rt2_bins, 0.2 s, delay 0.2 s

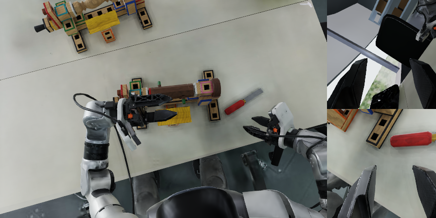R 177 -230 61, 53 56 -64, 42 -82 -38, 39. L 241 -3 246, -14 -96 22, -46 -13 -88, 50. Camera 146 32 834, 16 -4 -99, -22 -98 0

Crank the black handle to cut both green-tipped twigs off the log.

0 131 127 128 118 125 155 133 128 128 128 128 128 128 99
